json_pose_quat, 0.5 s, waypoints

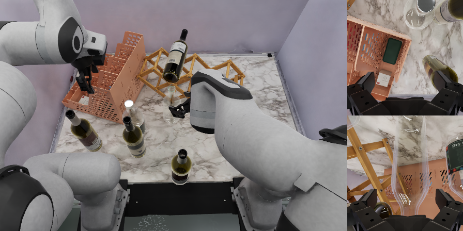R 331 5 186, 57 57 -60, -72 69 -3, 85. L 334 310 315, 1 0 -100, -100 0 -1, 85. Camera -165 40 935, 50 -2 -87, -2 -100 1
{"right": {"position": [0.331, 0.005, 0.186], "rotation": [0.417, -0.357, 0.820, 0.164], "gripper": 0.085}, "left": {"position": [0.334, 0.310, 0.315], "rotation": [0.003, -0.705, 0.709, -0.003], "gripper": 0.085}}

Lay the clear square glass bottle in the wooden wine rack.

{"right": {"position": [0.345, 0.027, 0.164], "rotation": [0.415, -0.357, 0.818, 0.181]}}
